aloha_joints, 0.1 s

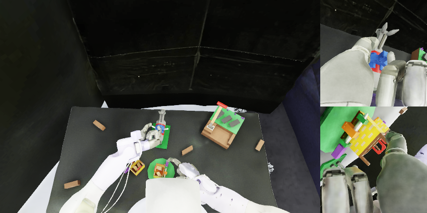R joints 28 -57 19 114 -95 -23 -20, 335 -28 69, 5 79 -60, -99 13 9, 84, tips -53 -55 198, -52 -153 195, -18 -81 94, 4 -77 91, 19 -89 78. L joints 38 -32 46 95 104 -36 13, 547 47 193, 97 -25 -6, -26 -92 -28, 31, tips -44 81 195, -41 120 194, -19 77 97, 5 76 97, 19 85 80. Camera 75 38 1285, 47 -2 -88, -2 -100 1
[0.660, -0.564, 0.811, 1.665, 1.818, -0.623, 0.223, 0.33, -0.044, 0.081, 0.195, -0.041, 0.120, 0.194, -0.019, 0.077, 0.097, 0.005, 0.076, 0.097, 0.019, 0.085, 0.080, 0.481, -0.995, 0.330, 1.985, -1.663, -0.398, -0.347, 0.89, -0.053, -0.055, 0.198, -0.052, -0.153, 0.195, -0.018, -0.081, 0.094, 0.004, -0.077, 0.091, 0.019, -0.089, 0.078]

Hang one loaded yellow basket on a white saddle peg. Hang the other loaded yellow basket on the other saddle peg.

[0.694, -0.605, 0.768, 1.706, 1.627, -0.610, 0.214, 0.36, -0.044, 0.081, 0.195, -0.041, 0.119, 0.194, -0.019, 0.077, 0.097, 0.005, 0.076, 0.097, 0.019, 0.085, 0.080, 0.481, -0.995, 0.330, 1.985, -1.663, -0.398, -0.347, 0.92, -0.053, -0.056, 0.199, -0.052, -0.152, 0.196, -0.018, -0.081, 0.094, 0.004, -0.077, 0.091, 0.019, -0.089, 0.078]
